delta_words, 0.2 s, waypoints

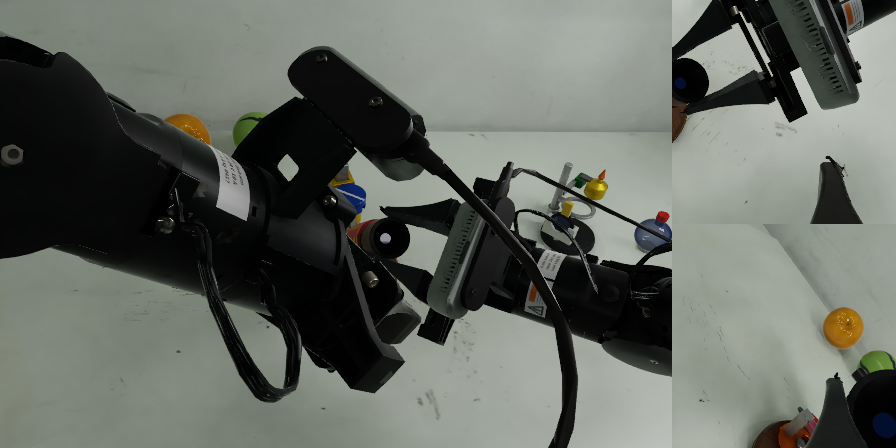R 52 356 374, -82 16 55, 37 -59 72, 38. L 26 253 217, 59 74 34, 49 1 -87, 42. Camera 527, 1 67 74, 100 -1 0

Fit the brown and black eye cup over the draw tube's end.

R down 1 tipaway 0 open 12 L right 0 tipaway 0 close 1
